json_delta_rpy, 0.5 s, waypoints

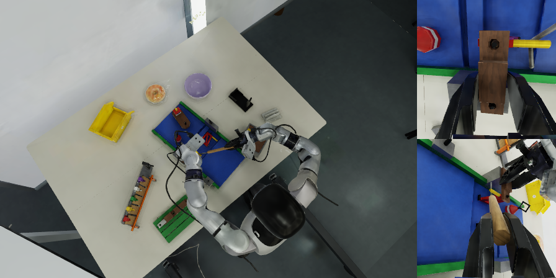R 308 -73 128, 31 84 -44, 64 16 75, 12. L 401 71 72, 16 -15 -98, -98 -17 -13, 26. Camera 117 177 1215, 24 -18 -95, -61 -79 0

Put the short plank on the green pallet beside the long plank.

{"right": {"position": {"x": -0.1, "y": -0.1, "z": -0.2}, "rotation": {"roll": 0.0, "pitch": 0.0, "yaw": -0.1}, "grip": 0.00}, "left": {"position": {"x": -17.0, "y": 9.6, "z": 28.6}, "rotation": {"roll": 0.1, "pitch": 0.4, "yaw": -0.8}, "grip": 0.18}}
